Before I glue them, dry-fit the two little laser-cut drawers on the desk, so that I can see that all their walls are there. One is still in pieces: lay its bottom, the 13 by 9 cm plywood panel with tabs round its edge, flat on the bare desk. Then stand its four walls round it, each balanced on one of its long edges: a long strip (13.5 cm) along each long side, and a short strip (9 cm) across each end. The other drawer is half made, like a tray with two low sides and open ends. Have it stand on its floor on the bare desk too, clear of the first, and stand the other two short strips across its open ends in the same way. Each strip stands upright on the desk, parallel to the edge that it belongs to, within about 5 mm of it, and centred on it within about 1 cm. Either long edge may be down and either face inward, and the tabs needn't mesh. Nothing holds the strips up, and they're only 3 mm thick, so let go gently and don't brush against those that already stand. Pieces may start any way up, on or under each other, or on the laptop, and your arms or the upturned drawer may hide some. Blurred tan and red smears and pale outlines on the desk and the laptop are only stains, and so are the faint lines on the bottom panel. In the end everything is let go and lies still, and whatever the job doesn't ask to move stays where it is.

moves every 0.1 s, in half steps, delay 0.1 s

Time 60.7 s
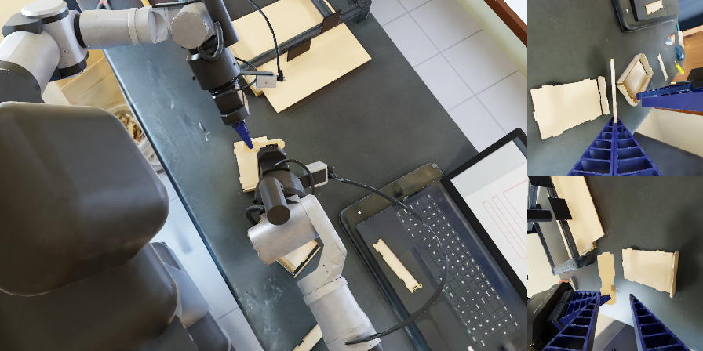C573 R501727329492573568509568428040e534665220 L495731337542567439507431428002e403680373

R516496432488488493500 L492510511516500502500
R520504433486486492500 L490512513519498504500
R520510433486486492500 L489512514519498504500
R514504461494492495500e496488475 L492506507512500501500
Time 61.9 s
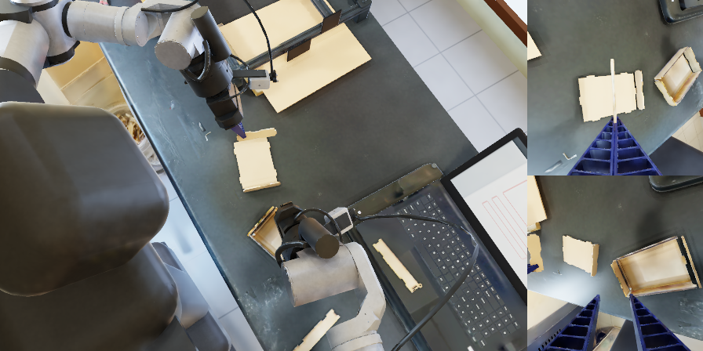C573 R512731293488589544536545418040e534647202 L490737346540585467514459410002e400674376

R513508460491492496500 L494506505510500503500
R516510442488488493500 L492512511515498504500
R523512430486488492500 L490512510518500503500
R512508457491492496500 L492508504512500501500
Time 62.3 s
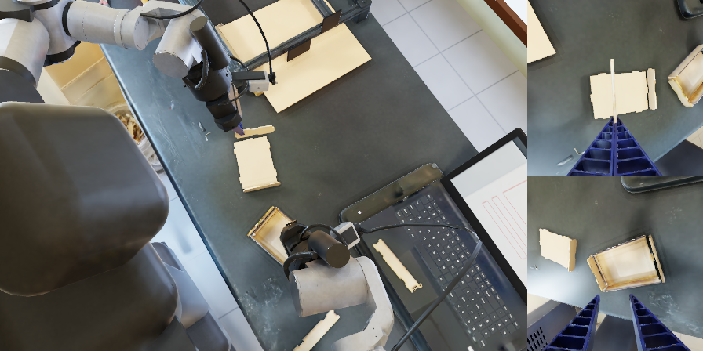C573 R515733282489592537543537418040e533643198 L489739348539589476516468407002e401673377

R511510456490494497500 L492508504510500503500
R516512442486488495500 L490512510515500504500
R521514428485488494500 L492512511516500502500
R513508455491494496500e492498481 L494508501509500502500
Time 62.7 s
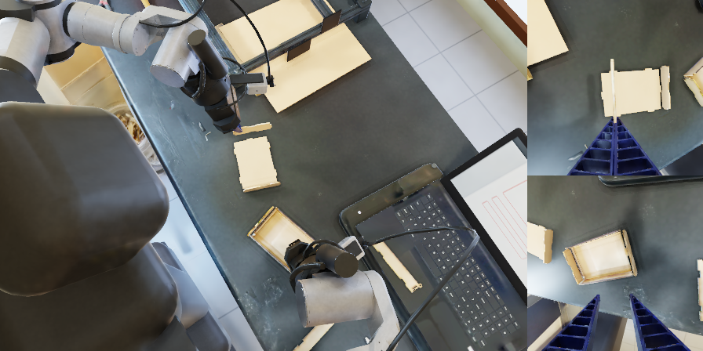C573 R518735271491595528551529419040e531640194 L488741351537592486517478404002e401673377

R512510454491492496500 L494508501509500502500
R517510443488488493500 L495512504513500502500
R523514430485488494500 L495514504515500504500
R512508457491492496500 L496508499508500503500
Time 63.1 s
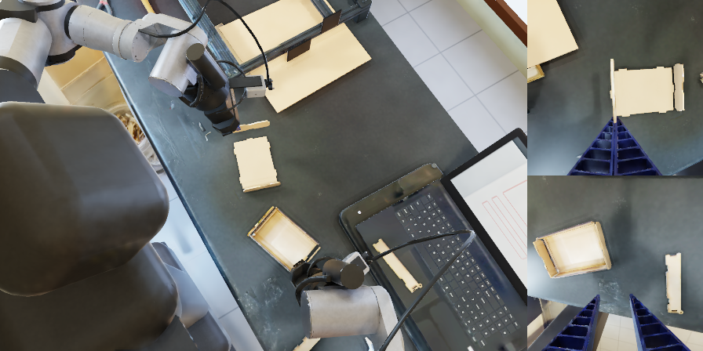C573 R522737260493598520558520421040e529638191 L487743353536593494519487403002e402674377

R512510454491494496500 L496508499509500502500
R516512442488490493500 L496512502512498501500
R519516427485488494500 L496516499513500502500
R511510456490492497500 L496510499508500503500
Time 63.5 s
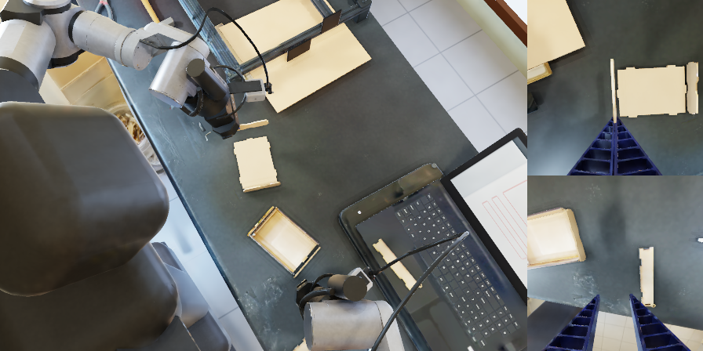C573 R525740249496599512564512424040e527636188 L486745354535594503520495402002e403675376

R510514463490494497500 L496510495
R511520461491490496500 L500512497503500500500
R510522460491492496500 L500514497
R508518466492494497500 L496514495
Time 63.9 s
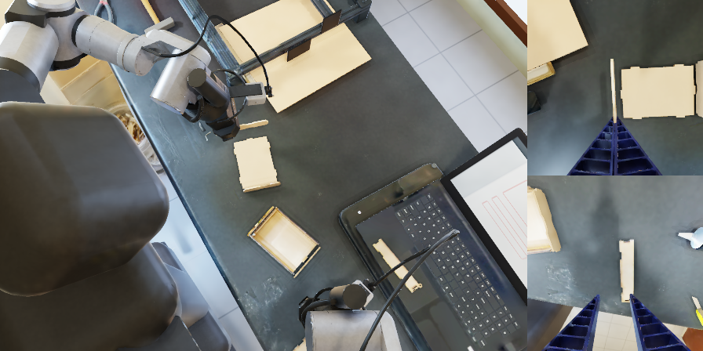C573 R527743241498600505568505427040e527636187 L486746355534594506520499402002e404677375

R506510479494496498500 L498510496
R503514490 L498510496
R502518497 L498510496
R500520497498500499500 L498510496502500501500
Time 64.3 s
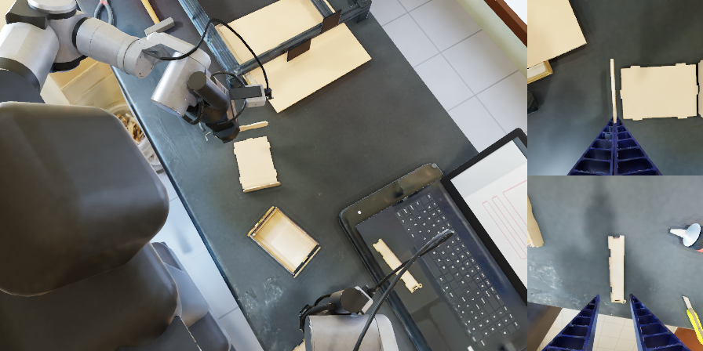C573 R529746238499600502570502429040e527637187 L486748355534594506520499402002e404677375

R500516497 L498508496
R498514499 L498508496
R501512498499498502500 L498506499
R500512500 L500508497
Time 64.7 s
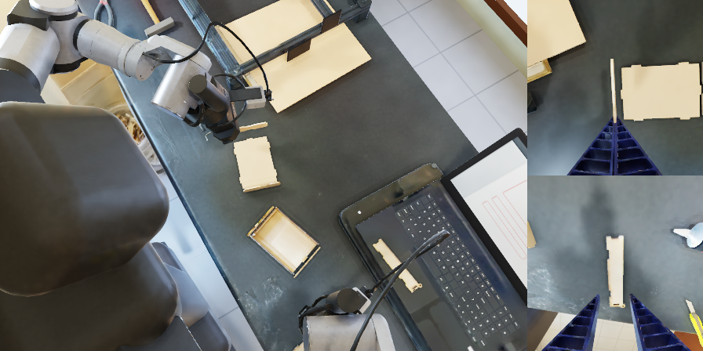C573 R529749237500600501571501429040e527639187 L486749355534594507521500402002e405678374

R500512497 L500508497
R498508499 L498506496
L498504496
L498504496
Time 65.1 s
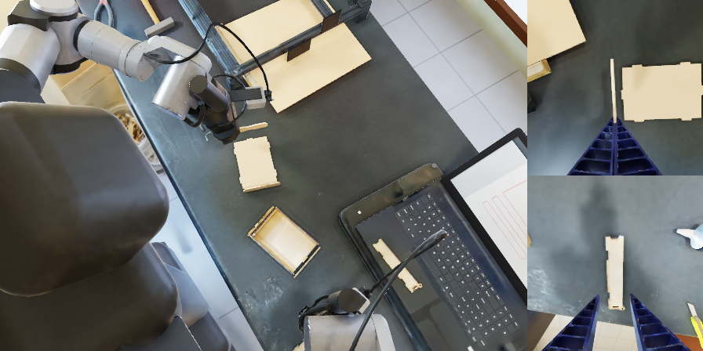C573 R529750237499600501571501430040e527640188 L486750355534594507521500402002e405678374

L498504496
L499502494
hold
hold
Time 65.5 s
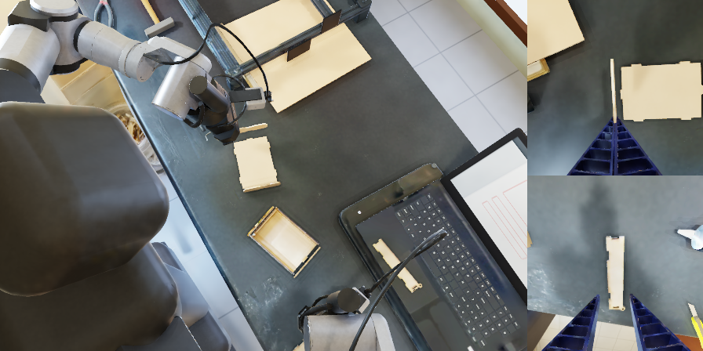C573 R528750237499600501571501430040e528640188 L486750354534594507520500402002e404678374

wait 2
R501508498 L500506500
R501516498 L500510497
R501528498 L498522496
R501536498498500499500 L499528494
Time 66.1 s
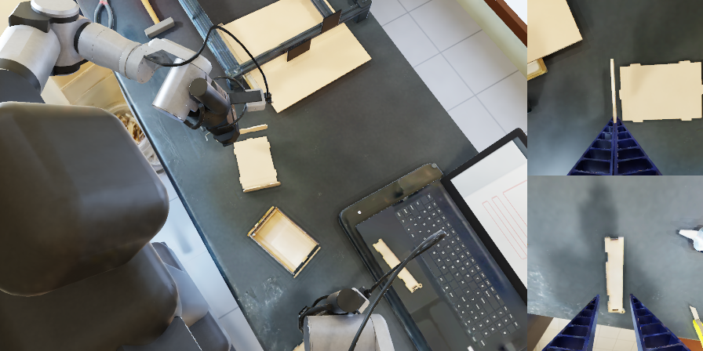C573 R529753237500600501571501430040e528642188 L486751354534594507520500402002e404679374

R500536497 L497532498
R498530499 L498530499
R501522498 L497524500
R500516500 L498518499
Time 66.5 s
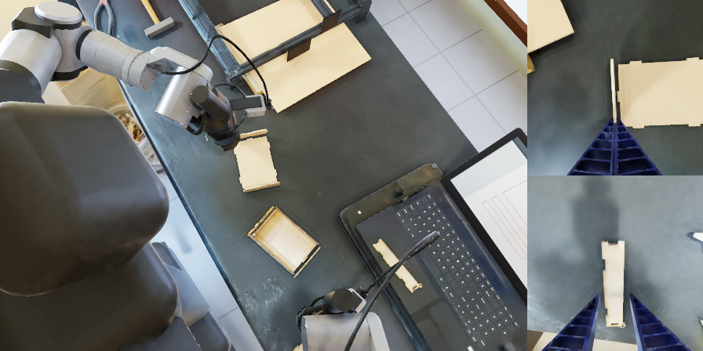C573 R529759236500600500571500430040e529646190 L486757353534594507520500402002e404682372

R500508500 L499510502
R500500500 L500500500
L500500500
hold
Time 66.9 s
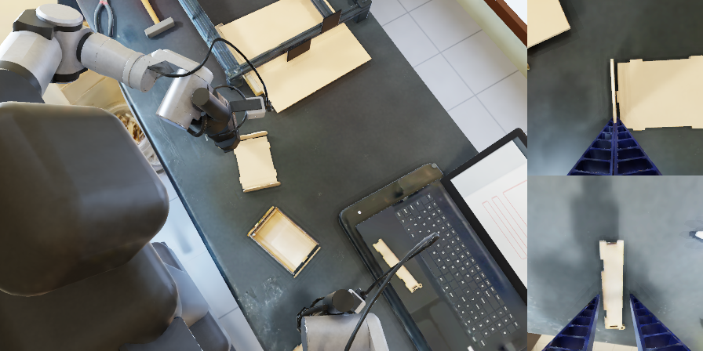C573 R529760236500600500571500430040e529647190 L486758353534594507520500402002e404682372

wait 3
R502504504 L500502503
R502506507 L499502504
R504504505
R502502504
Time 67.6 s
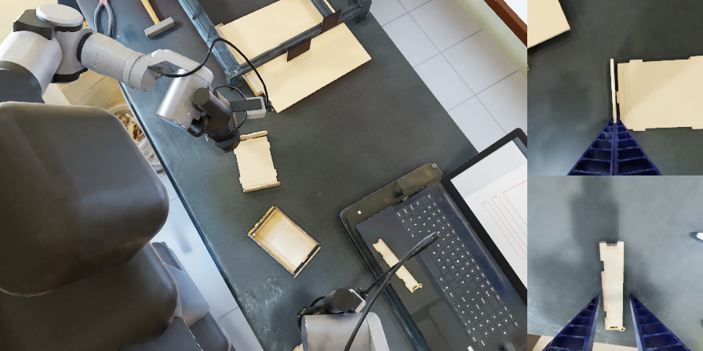C573 R529760236500600499571500430040e529647190 L486759353534594507520500402002e404682371

R502502504503500500495 L499502502500498500514
R502502504503500500495 L499502502500498500514
R502500504501500498492 L499500502500498500510
R500500503501500498492
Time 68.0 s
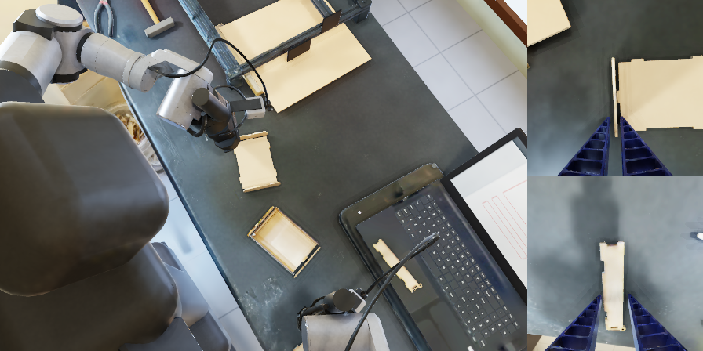C573 R529760236500600500571500429034e529647190 L485759353534594507521500402015e404682371

R502500501500500500492
R503500500500500500492
R503500500500500500492
R503500500500500500492
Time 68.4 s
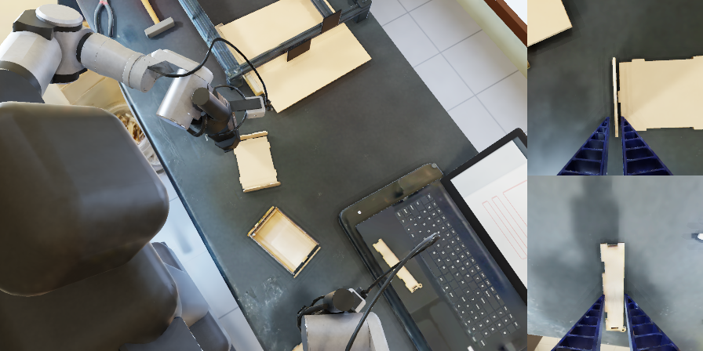C573 R529760237500600500571500429027e529647190 L485759353534594507521500402016e404682371

R503500500500500500495
R503500500500500500506
R503490500 L500490500
R503482500 L500480500
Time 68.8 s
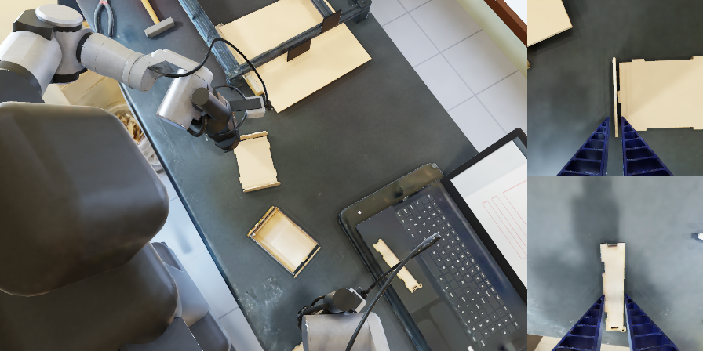C573 R529760237500600500570500429027e528646190 L485759353534594507522500402016e404682372

R501450506506500505500 L503452500497498498500
R499424512513502510500 L504428498492496497500
R502422551520504513500 L514418481484492491500
R496434586524504515500 L522420464477488488500
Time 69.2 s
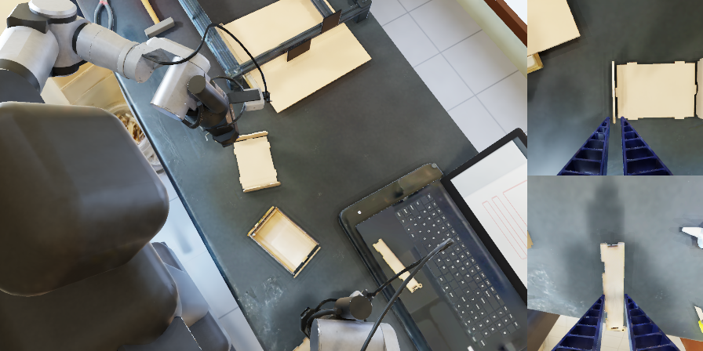C573 R528750238494600505569508428027e527640187 L486748352535594503524494403016e404679374

R499456592522504514500 L523442455476488489500
R499474579519504512500 L524460458480490490500
R497482575516504512500 L523468452480492490500
R500488547511502506500 L515480469488494493500
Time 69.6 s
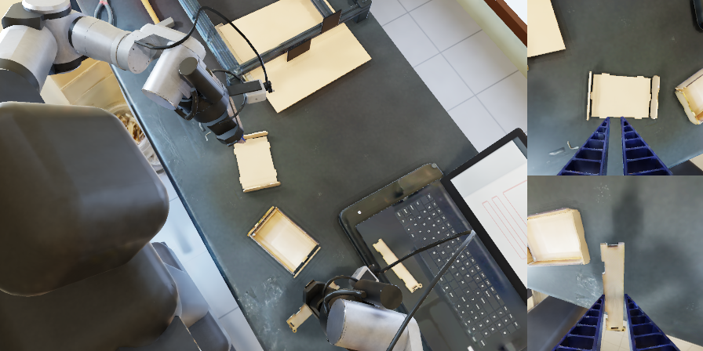C573 R526742255483597520564526428027e528639189 L490737343542590492531477408016e403678374

R501488548511502506500 L515482466488494496500
R496486562514502511500 L521478456484492495500
R494482578516502512500 L525472446480492490500
R501488548510502507500 L517482468488494493500e504520485
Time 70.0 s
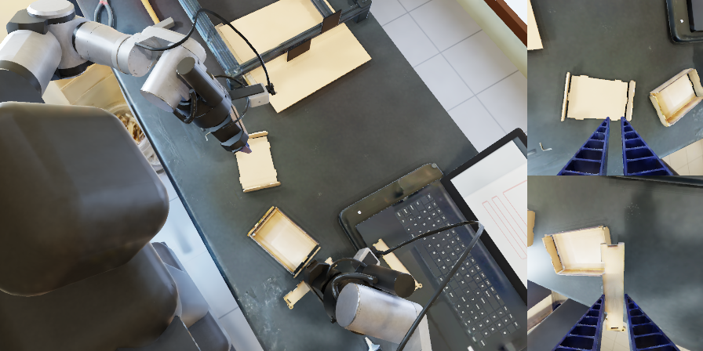C573 R525740266477593528561537430027e530643193 L494733335546587485535466413016e405681373

R499488549511502506500e505524514 L515484466488494496500e505522484
R496486562513504510500e505532516 L521480458483492492500
R491482573516504515500 L524474448482492491500
R498488546511502508500 L514484468489494494500
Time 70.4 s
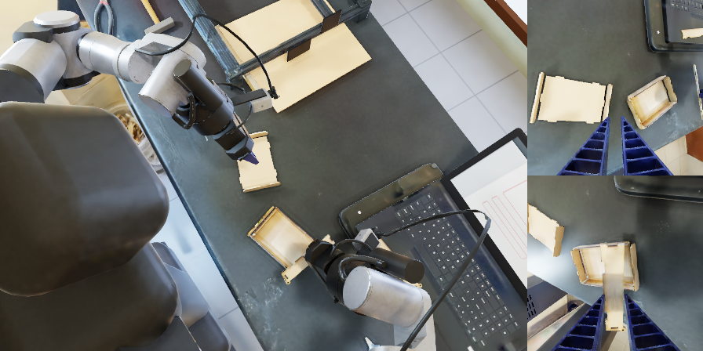C573 R524737278471588537556547432027e532648197 L498729327551583478538455419016e406685369

R498490546510502507500 L518484466488494493500
R493486562513504510500 L522480457483492492500
R494482575516504512500 L525476446479492492500
R500488547512502507500 L515484466486494495500
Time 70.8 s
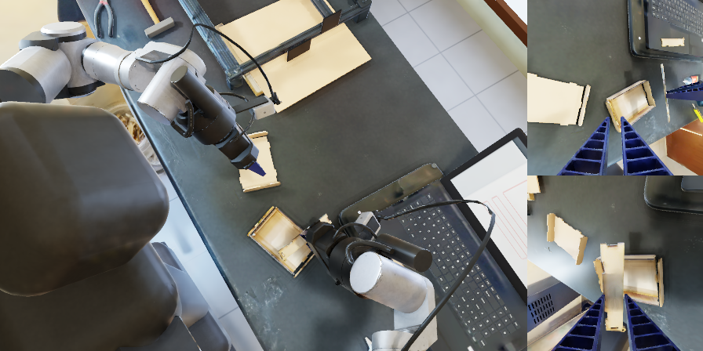C573 R522735289466583545551556435027e533653201 L502725319557578473540445427016e408689366

R501488543511502506500 L517492470489494494500
R497488548510502507500 L522494467488494493500
R496488549510502507500 L520496463486496495500
R500488540508502506500 L516498472490496497500
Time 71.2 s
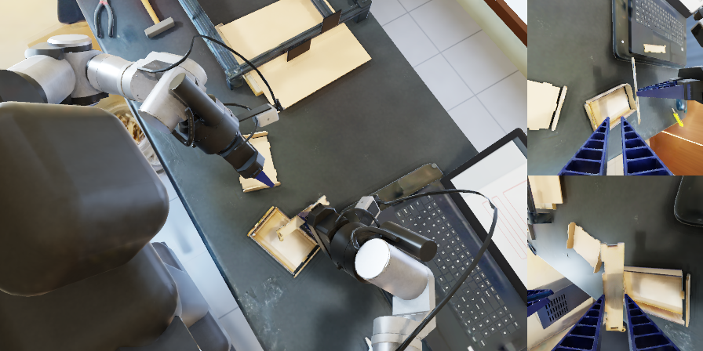C573 R521733299462577551547563438027e534657206 L506723313561572468540437434016e409692363

R501492526506502505500 L510500483494498498500
R500492520506500502500 L510508487494498498500
R498494519506500502500 L510512490494496498500
R497492520 L509514492494498501500
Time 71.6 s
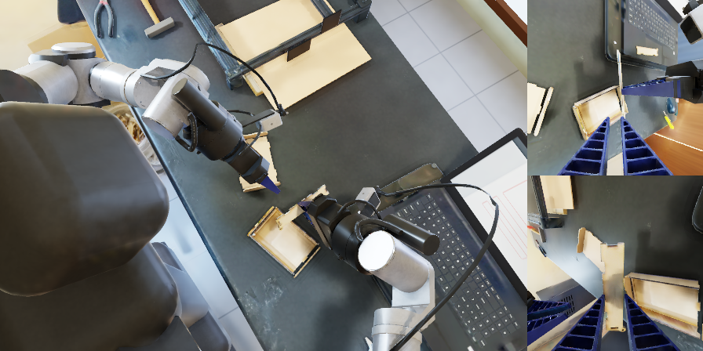C573 R521732304460574554544567440027e534659208 L508723309564569466541433438016e409695360

R500494517503502502500 L508510493496498499500
R501494516 L508510493e499512484
R501494516503500502500 L506510492496500499500
R501492516505500504500 L508508493496498499500
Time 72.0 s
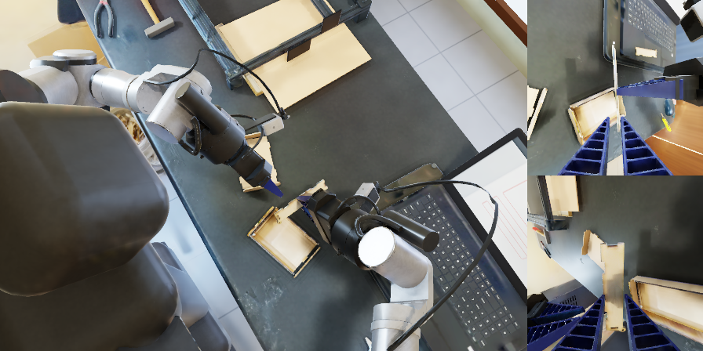C573 R520732307460573556542569441027e534660210 L510725308565568465541431440016e409697358

R501494516 L508508496496498499500
R501496508 L504506495
R500496503 L500506497
hold
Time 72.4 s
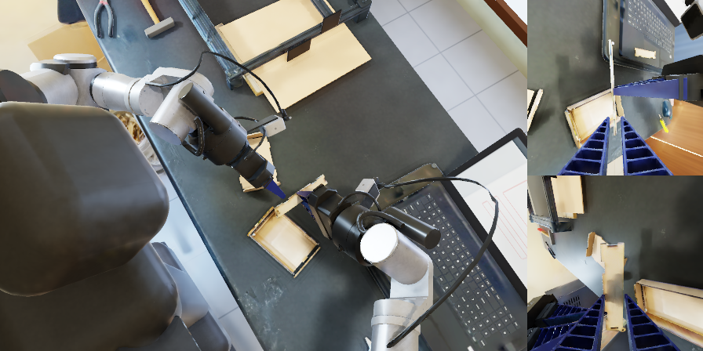C573 R520731309459571557541570442027e534661211 L511726308566567465541429442016e409698356

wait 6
L509512494
L520524490499498502500
L521526488
L520520490
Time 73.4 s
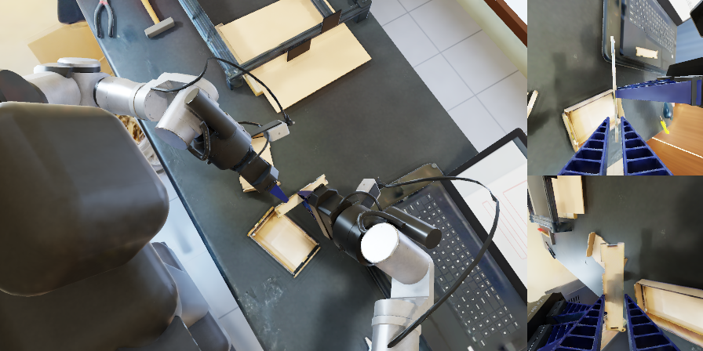C573 R521731309459571557541570442027e534661211 L513729306565567464542429443016e410699355

L511510496
L504502501
L502498501501500498495
L502498501501500498495
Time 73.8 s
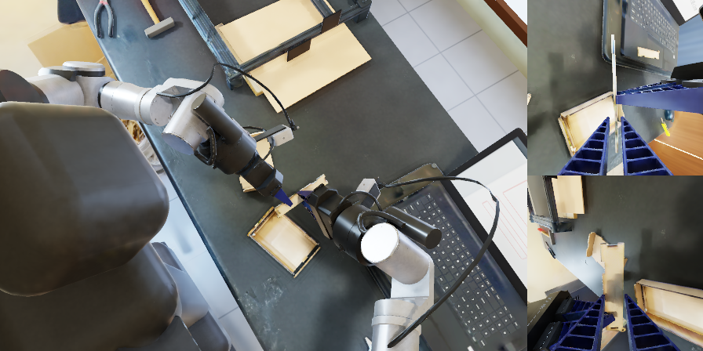C573 R520731309459571557541570442027e534661211 L515731305565567464542429443015e412700353

L502500501500500500494
L500500500500500500495
L502498501500500500495
L502498501500500500495
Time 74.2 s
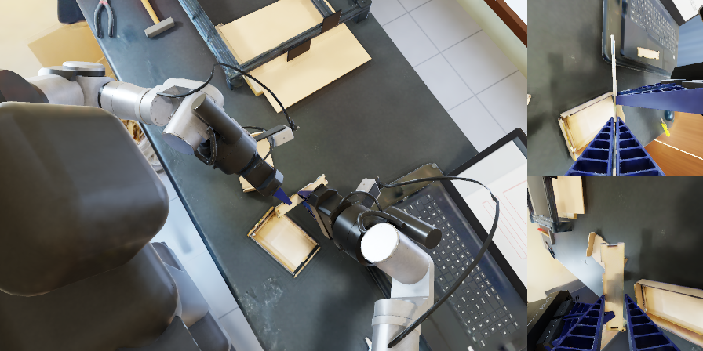C573 R520731309459571557542570442027e534661211 L515731305565567464542429443004e412700353

hold
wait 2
L499500502500500500506
R500502500500500500514
R500502500500500500514
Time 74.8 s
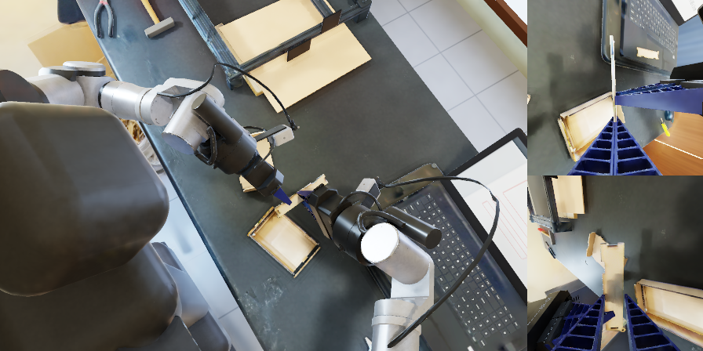C573 R520731309459571557542570443029e534661211 L515731305565567464542429443002e412700353

R500502500500502500509
hold
hold
hold
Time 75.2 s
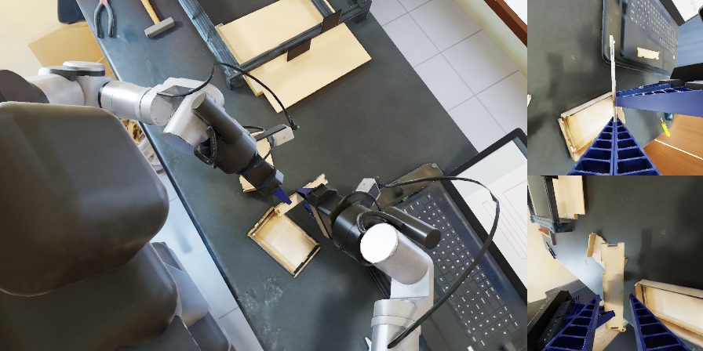C573 R520731309459571557541571443040e534661211 L515731305565567464542429443002e412700353

R510486487
R519470474
R530470470500486493500 L494502505502494504500
R534478468499472484500 L487504510504488508500
R542486474499468482500 L479508512505480514500
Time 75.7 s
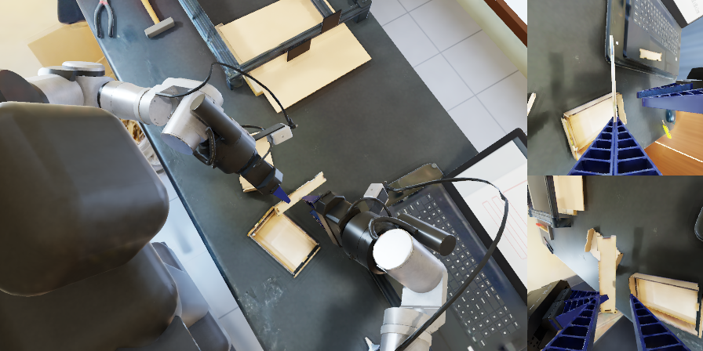C573 R524727303458573554548569445040e535658210 L514731306565569467545431444002e412700353

R545492476497468480500 L472510514504476518500
R544498478497468480500 L469510515506474519500
R544502478499468482500 L470510517507474520500
R544504478499468482500 L470508513507476520500
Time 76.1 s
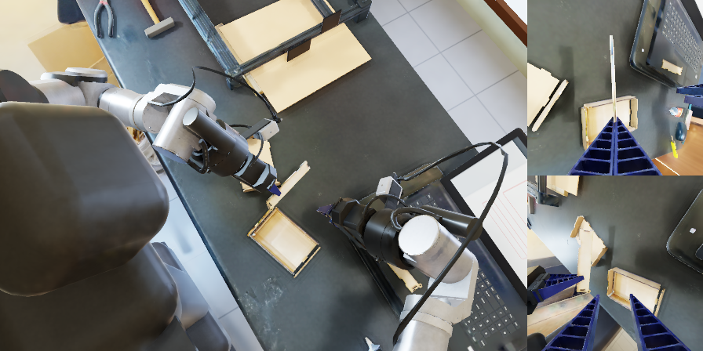C573 R533726297456580542569560458040e536655215 L509734311560578482564440451002e413701350

R545506476497468480500 L474506515507474518500
R544506478497466480500 L472508514507474518500
R543506479497466480500 L471510516506476519500
R543504479497468480500 L474508515507476518500
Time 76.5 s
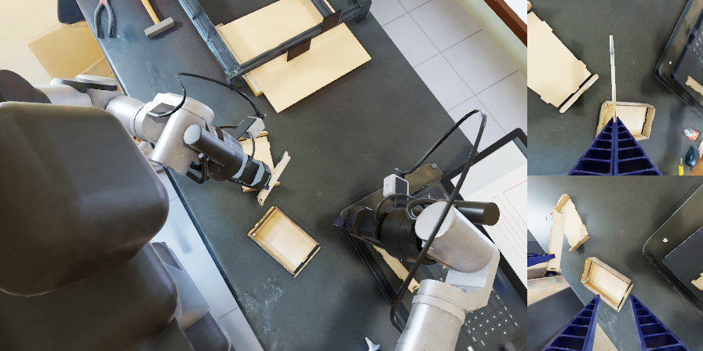C573 R542727292459586530584548477040e537654221 L502736315550587497580453463002e417702347

R542506477497468480500 L472508517508474519500
R542506477497468480500 L472510514507476520500e540478520
R542506477497468480500 L472510517506476519500e555440571
R543506479497466480500 L474510525511476518500
